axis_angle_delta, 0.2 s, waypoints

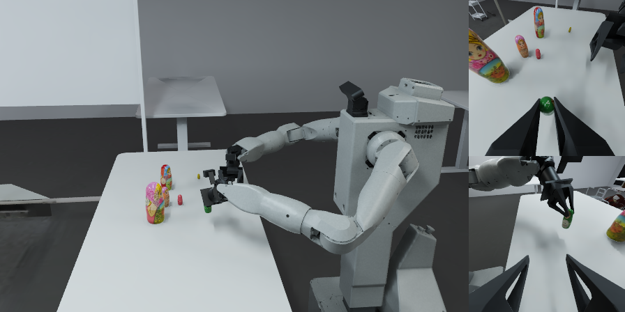R 610 -60 107, 18 92 -34, 98 -19 -1, 64. L 707 81 111, 31 -76 -57, -93 -37 0, 22. Base. Camera 735 1764 911, -8 -94 -34, -100 8 0

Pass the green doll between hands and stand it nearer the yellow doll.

right position: 0.0 0.0 0.0; rotation: -0.04 -0.92 -0.38 0.1; gripper: 6.4
left position: -2.3 -1.7 0.2; rotation: 0.03 0.02 -1.00 3.4; gripper: 0.0
base: 0.0 0.0 0.0
